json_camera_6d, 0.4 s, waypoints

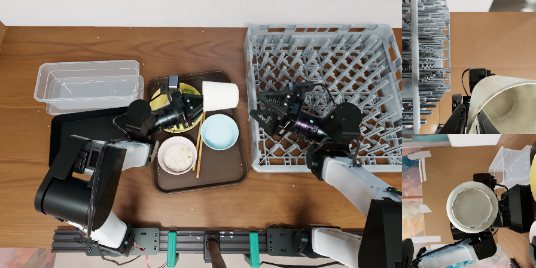R 141 -69 613, -91 -39 14, 0 34 94, 91. L 19 -90 658, 92 -39 9, -4 -32 -95, 8. Camera 786, 0 -32 -95
{"right": {"position": [0.141, -0.069, 0.613], "rotation": [0.415, -0.854, 0.314, -0.001, 0.345, 0.939], "gripper": 0.091}, "left": {"position": [0.019, -0.090, 0.658], "rotation": [-0.394, -0.864, 0.314, -0.044, -0.323, -0.945], "gripper": 0.008}}

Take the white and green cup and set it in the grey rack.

{"right": {"position": [0.104, -0.081, 0.620], "rotation": [0.414, -0.856, 0.309, 0.000, 0.339, 0.941], "gripper": 0.091}, "left": {"position": [0.019, -0.090, 0.658], "rotation": [-0.394, -0.864, 0.315, -0.044, -0.324, -0.945], "gripper": 0.000}}
